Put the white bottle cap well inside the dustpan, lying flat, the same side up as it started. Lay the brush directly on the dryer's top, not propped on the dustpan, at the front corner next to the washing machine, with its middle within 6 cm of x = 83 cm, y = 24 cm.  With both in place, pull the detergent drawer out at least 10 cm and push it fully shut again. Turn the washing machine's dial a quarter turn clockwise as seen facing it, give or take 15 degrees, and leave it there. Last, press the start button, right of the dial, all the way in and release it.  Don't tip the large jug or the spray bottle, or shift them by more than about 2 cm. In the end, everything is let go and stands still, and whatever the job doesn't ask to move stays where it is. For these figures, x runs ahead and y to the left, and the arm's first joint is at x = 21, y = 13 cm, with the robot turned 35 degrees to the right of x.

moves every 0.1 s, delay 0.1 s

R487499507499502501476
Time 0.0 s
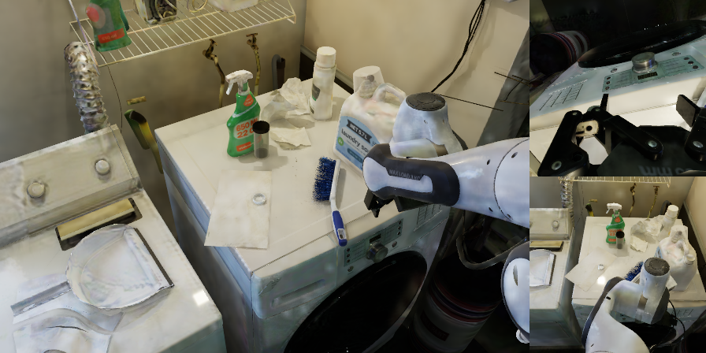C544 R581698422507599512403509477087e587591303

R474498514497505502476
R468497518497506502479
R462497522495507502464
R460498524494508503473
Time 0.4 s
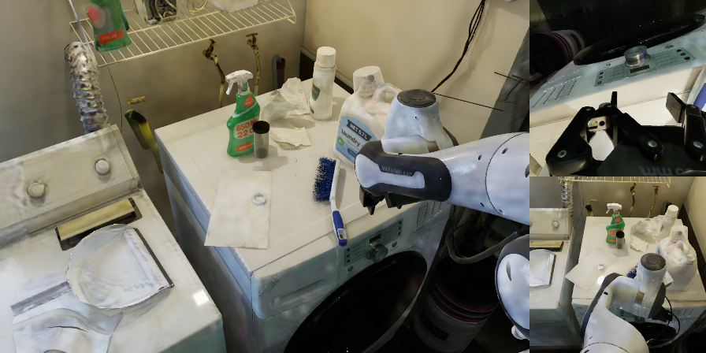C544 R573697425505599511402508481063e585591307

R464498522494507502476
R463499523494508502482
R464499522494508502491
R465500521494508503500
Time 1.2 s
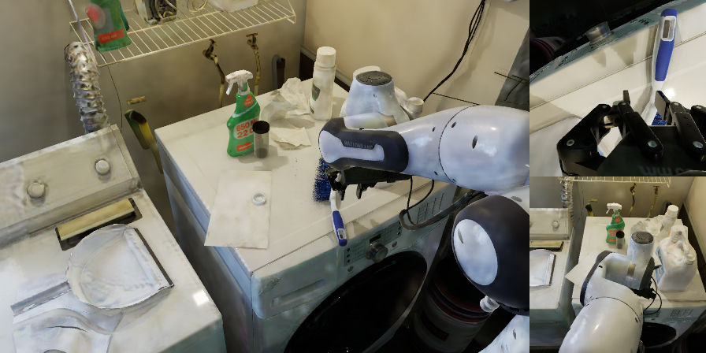C544 R556698436502600505400503491039e580593321

R482499508496504501500
R484499507496504501500
R487499506496504501500
R488499505496503501500
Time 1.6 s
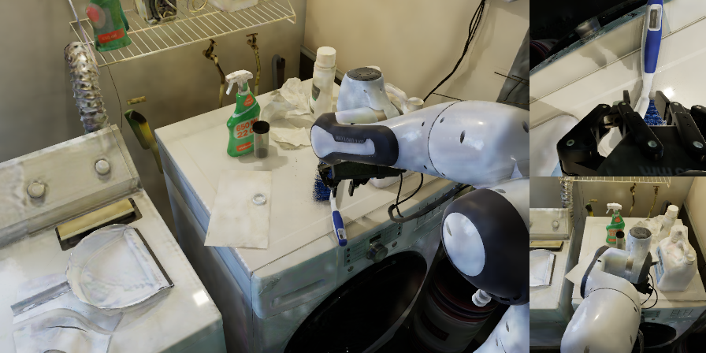C544 R552698438502600504400502494039e579594325

R488499505496503501500
R488499504496503501500
R490499503497503501500
R493499501497502501500
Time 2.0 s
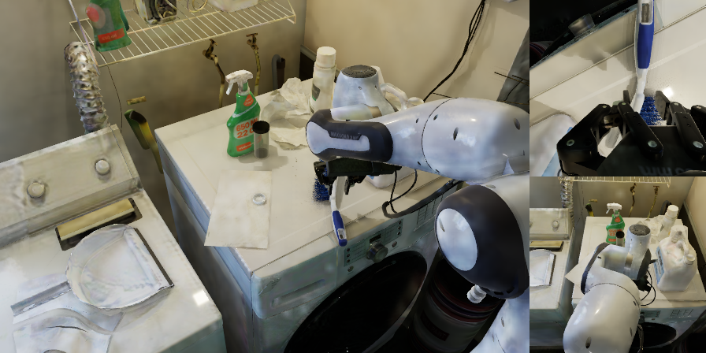C544 R549698440501600503400501495039e578595327

R495498500497502501500
R496498499497502501500
R497498499497501500500
R497498498497501500500
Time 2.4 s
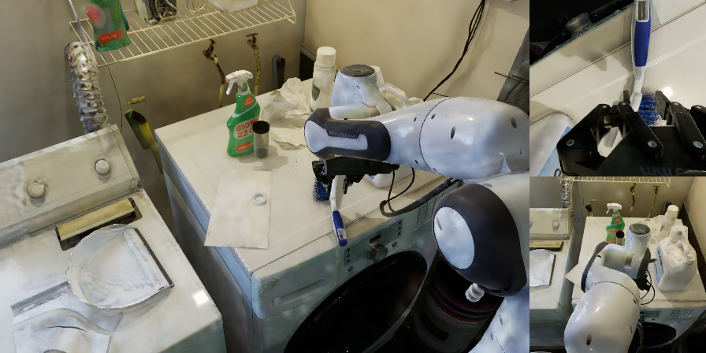C544 R549698440501600502400501496039e578595328

R497499499
R498499500
hold
hold
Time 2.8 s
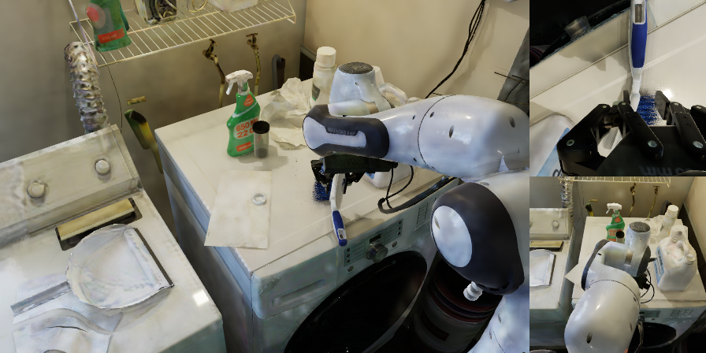C544 R548698440501600500400501496039e577595329

hold
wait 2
R500511500
R500520500500499500500
R500526500
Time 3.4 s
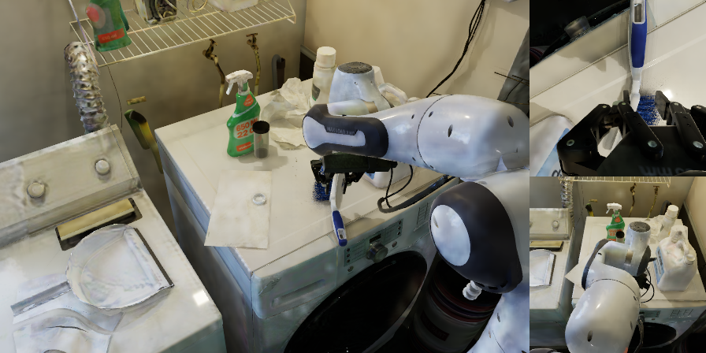C544 R548699440501600499400501496039e577596330

R500522501
R500520501
R500517501503498501500
R500516501503498501500
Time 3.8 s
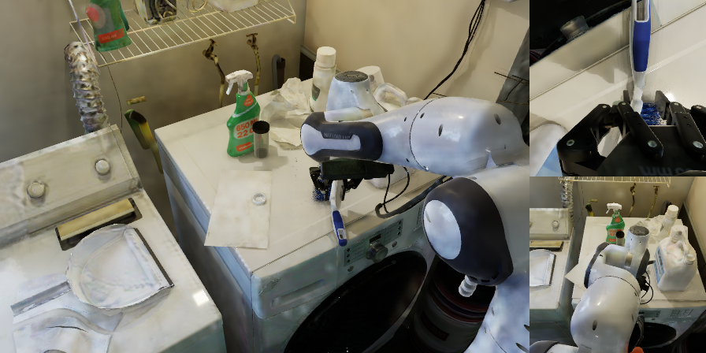C544 R548705440501600498400501496039e576597333

R500515500503498501500
R501514500503498501500
R501513500503499501500
R501513500503499501500
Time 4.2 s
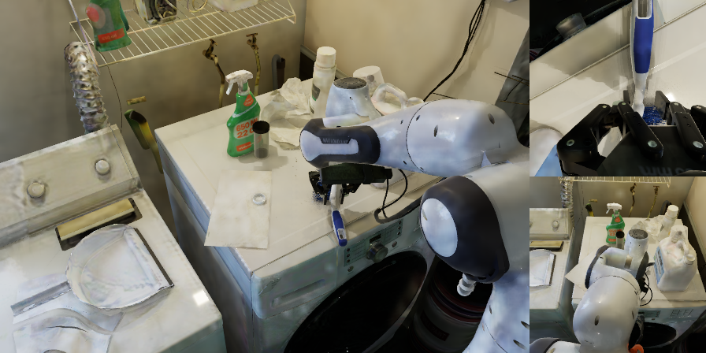C544 R548708440501600498400501496039e576597334

R501512499503499501500
R501510499503498501500
R501507499502498501500
R501504500502498501500
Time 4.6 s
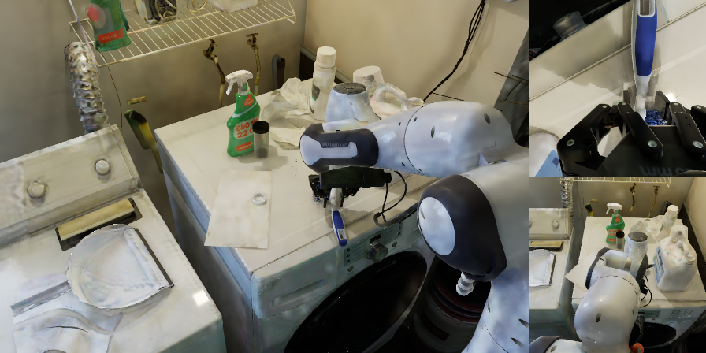C544 R548711440501600498400501496039e576598334

R500503500503498501500
R500502500503498501500
R501502500503498501500
R501502499
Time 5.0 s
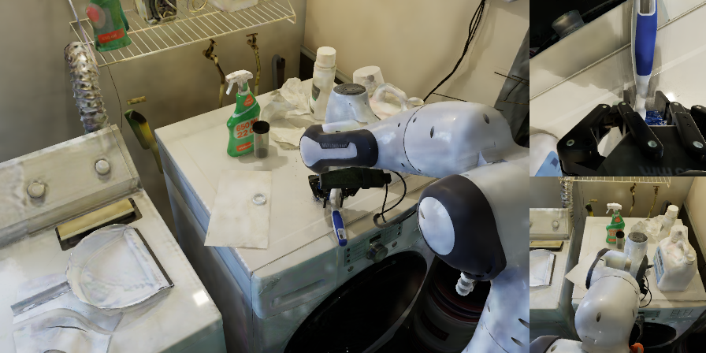C544 R548711441501600499400501496039e576598334

R501501498
R501499497
R501497497
R501497498
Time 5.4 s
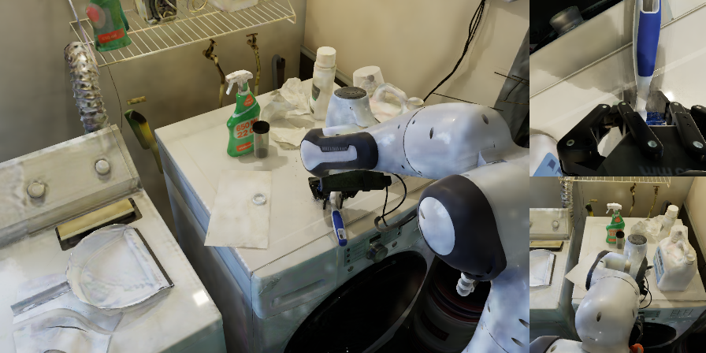C544 R548712440501600500400501495039e576597334

R501497499
hold
hold
hold
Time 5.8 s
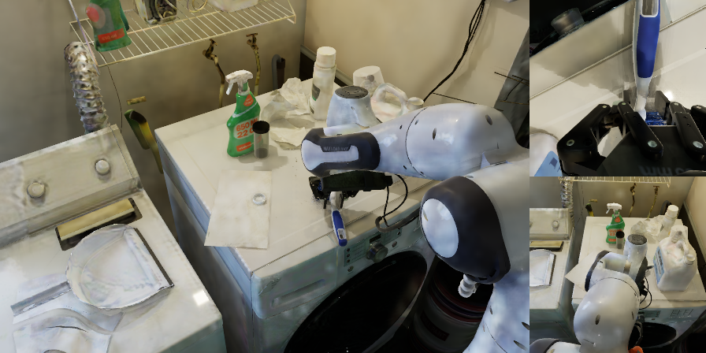C544 R548711440500600501400500495039e576597333

hold
R501501501499501500460
R500501501499500500460
R500501501499500500463
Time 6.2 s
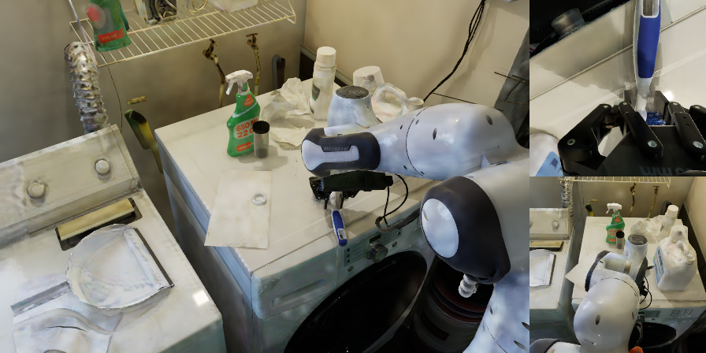C544 R548711440500600501400500495028e576597333

R500501500499500500472
R500501500499500500481
R500501500499500500488
R500501500499500500488
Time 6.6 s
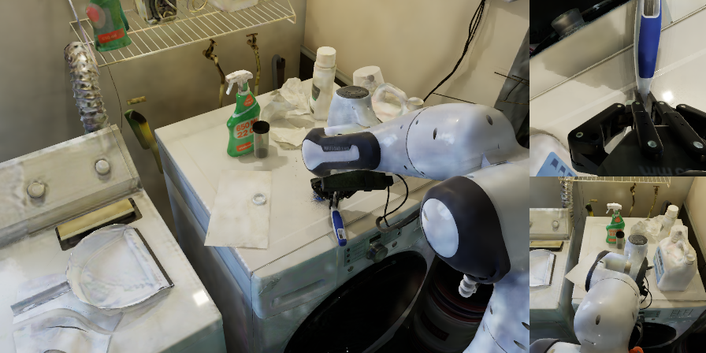C544 R548711440500600500400500495011e576597333

R500501500499500500488
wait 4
R495482498
R491463496
R482456491501495500490
R474454486502490500490
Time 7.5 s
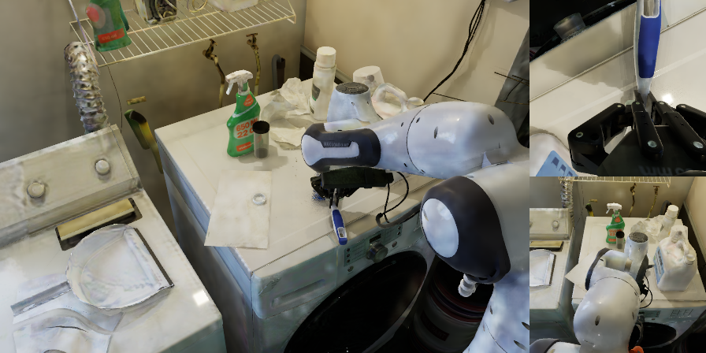C544 R547707439500600498400500494011e576597332

R466465479503483500490
R463476474502478500490
R461486472502475500490
R462491470502474500490
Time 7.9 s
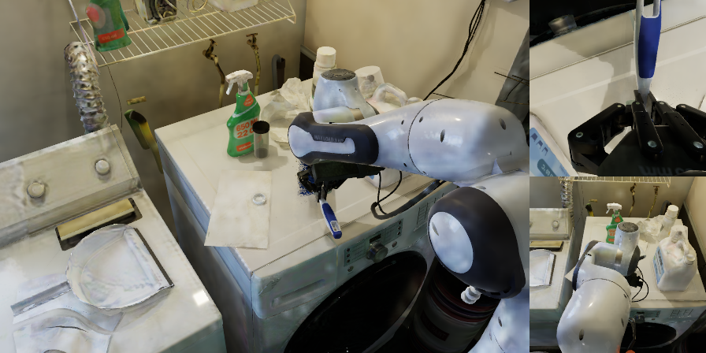C544 R535699433500600498403499474011e576595328

R475494477502481500490
R476494476503481500490
R474493475503479500490
R468492472503475500490
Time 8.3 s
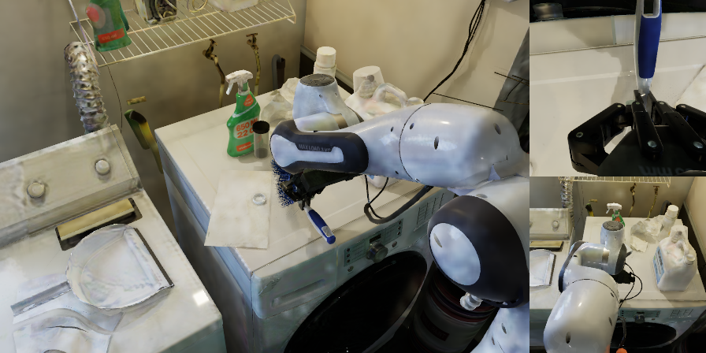C544 R526699427500600498411499454011e574595325

R463492469503474500490
R475492477503481500490
R476492477503481500490
R475492476503479500490
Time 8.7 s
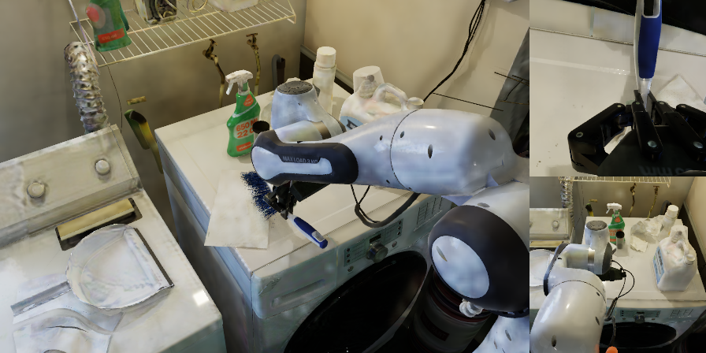C544 R515699420500600498424498434011e573594324

R482492481503484500490
R477492478503482500490
R474492476503479500490
R481492481503483500490
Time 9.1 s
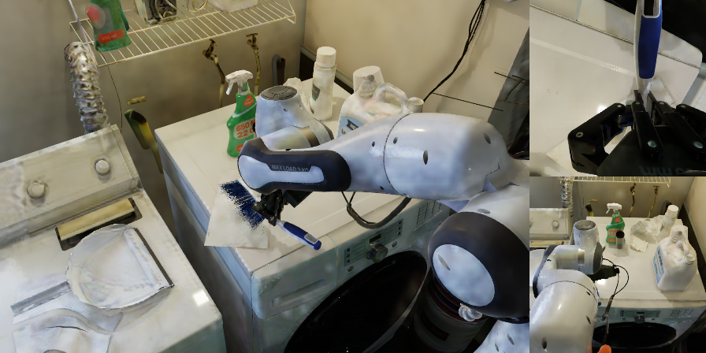C544 R507699415500600498439498421011e572594322

R477492478503482500490
R473492477503479500490
R468492474503476500490
R464491473503474500490
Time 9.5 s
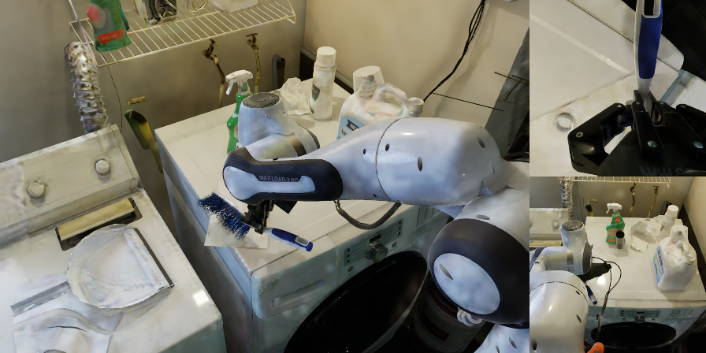C544 R498699408500600498457498410011e570594321

R463491474503473500490
R463491477503472500490
R464493479503472500490
R464494482503472500490
